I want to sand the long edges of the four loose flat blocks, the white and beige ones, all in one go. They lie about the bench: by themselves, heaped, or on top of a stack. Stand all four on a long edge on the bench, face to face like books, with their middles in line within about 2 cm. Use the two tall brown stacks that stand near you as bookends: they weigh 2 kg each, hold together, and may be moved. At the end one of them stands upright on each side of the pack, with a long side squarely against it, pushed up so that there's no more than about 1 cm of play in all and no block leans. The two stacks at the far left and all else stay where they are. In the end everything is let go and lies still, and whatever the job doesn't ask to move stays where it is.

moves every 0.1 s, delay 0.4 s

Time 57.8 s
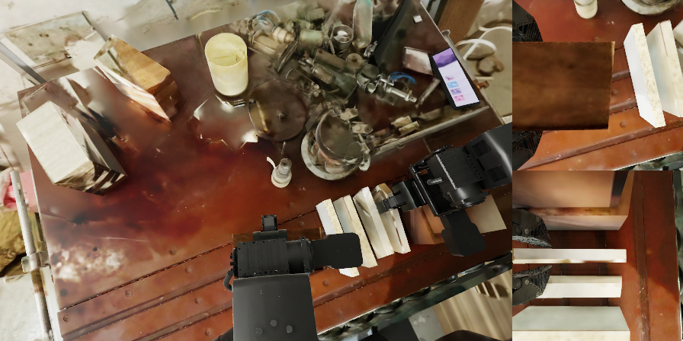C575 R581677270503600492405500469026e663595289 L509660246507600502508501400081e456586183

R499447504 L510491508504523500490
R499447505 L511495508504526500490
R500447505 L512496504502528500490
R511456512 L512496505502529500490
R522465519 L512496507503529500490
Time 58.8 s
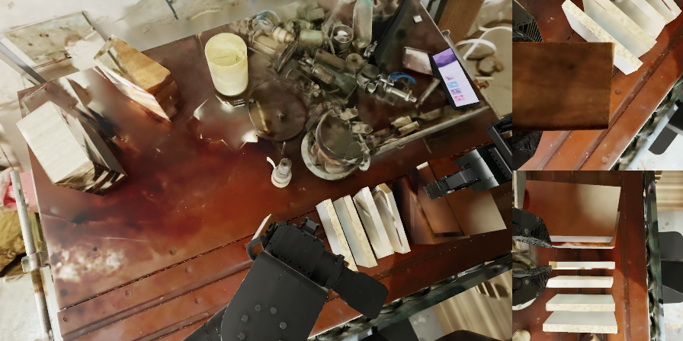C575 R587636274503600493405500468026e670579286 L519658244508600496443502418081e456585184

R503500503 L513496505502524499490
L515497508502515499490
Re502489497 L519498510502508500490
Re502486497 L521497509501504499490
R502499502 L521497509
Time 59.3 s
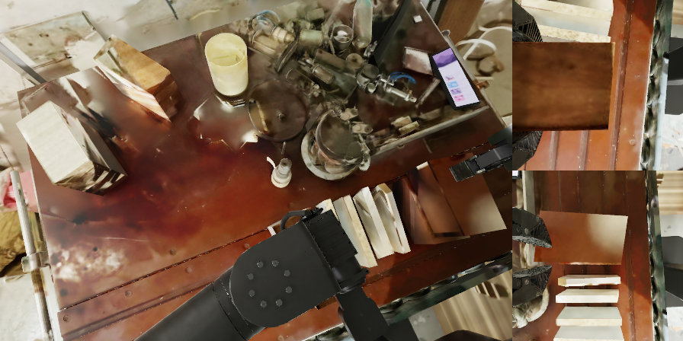C575 R596632281502600493405500469026e678576281 L527658244505600494409502458081e458587195

L520496509
L520495509
L520495509
Re501490497 L520495509
Re501488497 L520495509
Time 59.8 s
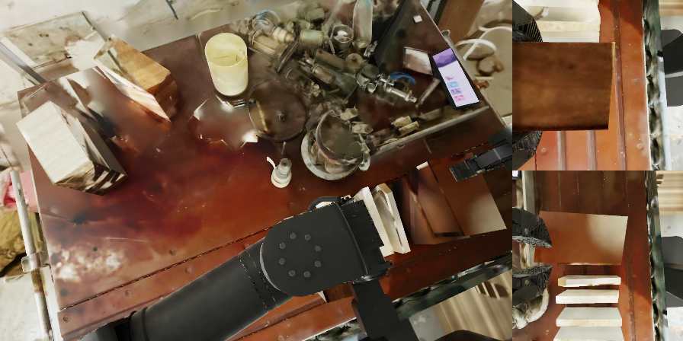C575 R596632281502600493405500469026e678572281 L535659247505600493405502469081e461587206

R501498502 L520495509
L520495509e510492518
L521494509e511492518
L519494509
Re500492498 L519495509
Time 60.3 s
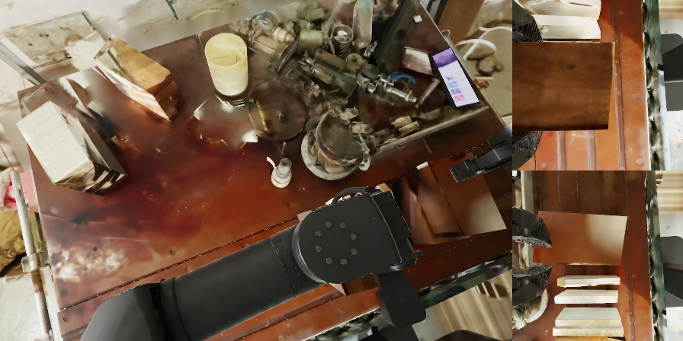C575 R596632281503600493405500469026e679569280 L544659250504600493405502469081e466587216

Re500490497 L519495509
R501499502 L520494510
L521494510
L522494510
L522494509
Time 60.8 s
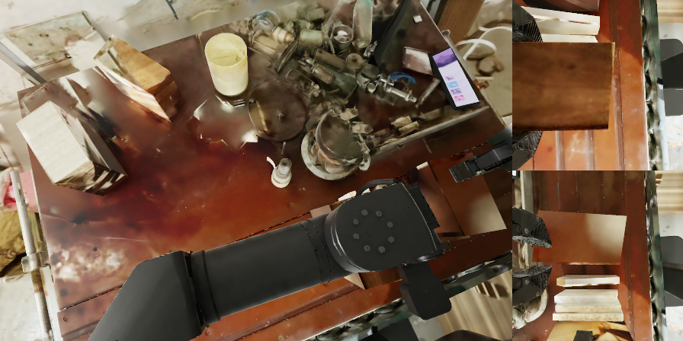C575 R596632280502600492405500469026e679568280 L552659252504600492405502469081e471586224

L522494509
Re500491497 L521494509
Re500490497 L520494509
R501499502 L517494508e511493510
L515495508e509493508
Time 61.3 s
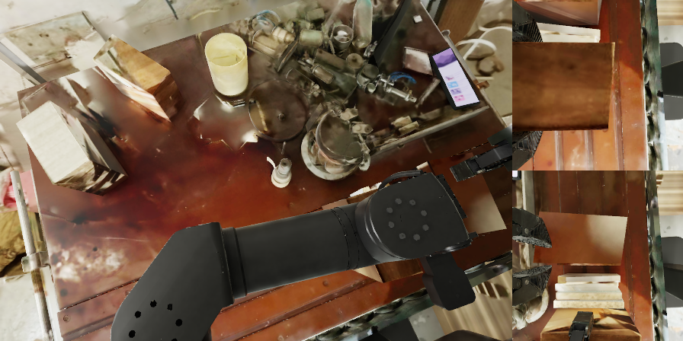C575 R596632281503600493405500469026e678567279 L561659255504600492405501469081e478586231

L508497507
L504499505
L504499505
Re500495498 L504498505
Re500495498 L504498504
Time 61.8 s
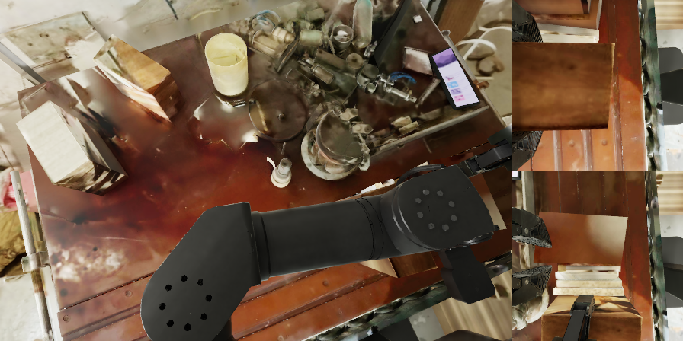C575 R596632281503600493405500469026e678564279 L568660257504600492405502469081e483585236

L504498504
L504498504
L504498504
L504498504
L504498504
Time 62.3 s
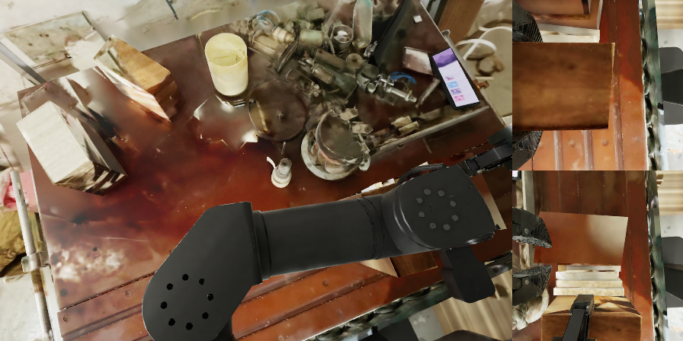C575 R596632281503600493405500469026e678563278 L568660257504600493405502469081e483585236

L504498504
L504498504
L504498504
L504498504
L504498504
L503498503502499499514
L502498502502499499514
L502487502501500499512
L500476501500500499507
L500465503
L500460503
L493458504
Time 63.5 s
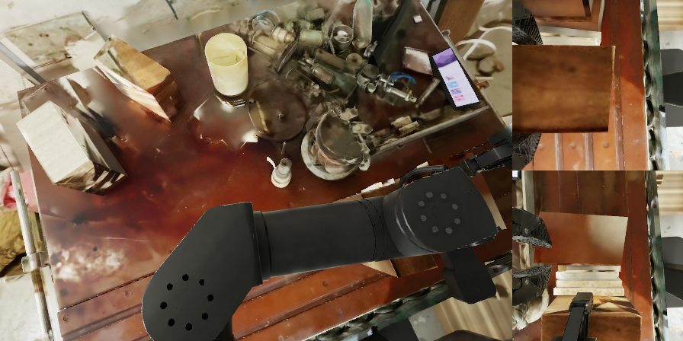C575 R596632281503600493405500469026e678563278 L568659257505600494405503469090e483584236

L484459504
L477466505e484479481
L474473504e483480478
L478481504
L483487503
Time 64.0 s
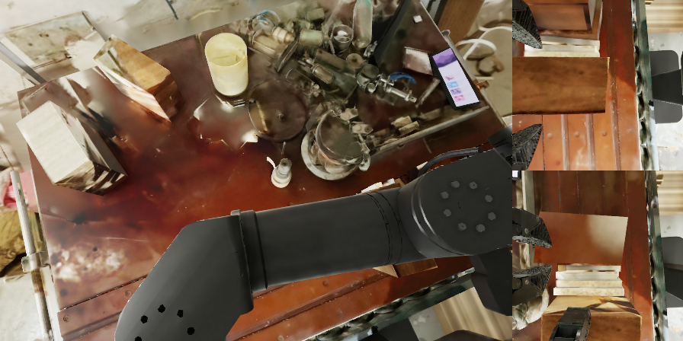C575 R596632281503600493405500469026e678563278 L565639257505600493405503469095e481576233

L492493502
L497497502e499493496
L500498500e500493498
hold
hold
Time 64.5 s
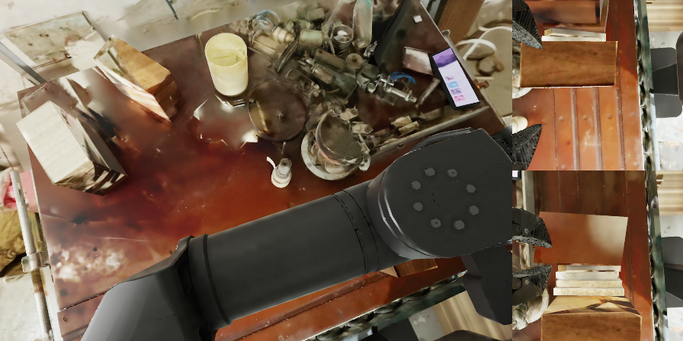C575 R596632281503600493405500469026e678563278 L556631258505600494405503469095e475571227

hold
hold
hold
hold
hold
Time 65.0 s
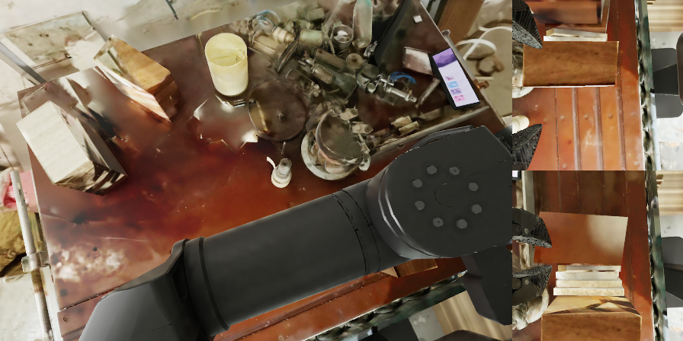C575 R596632281503600493405500469026e678563278 L556630258505600494405503469095e475569226

hold
hold
hold
hold
hold
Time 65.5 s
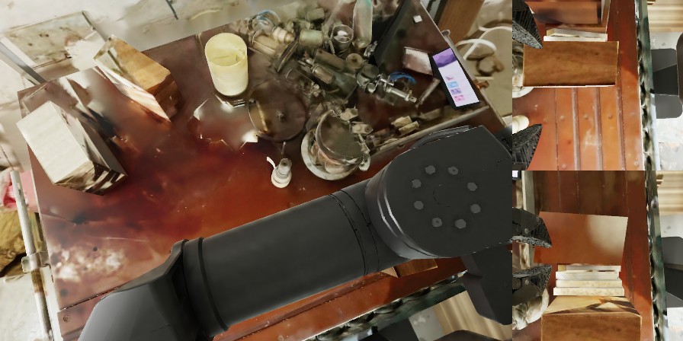C575 R596632281503600493405500469026e678563278 L556630258506600494405504469095e475569226

hold
hold
hold
hold
hold
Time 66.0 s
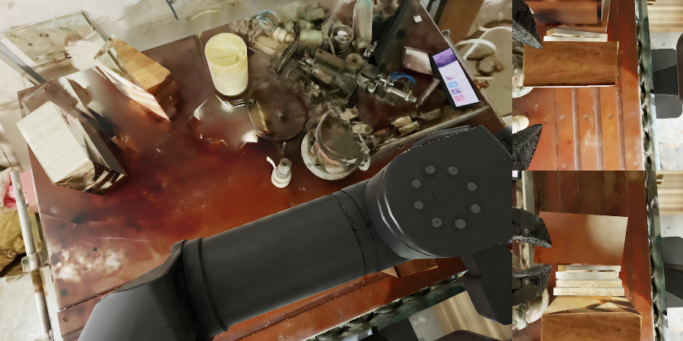C575 R596632281503600493405500469026e678563278 L556630258506600494405504469095e475569226

done
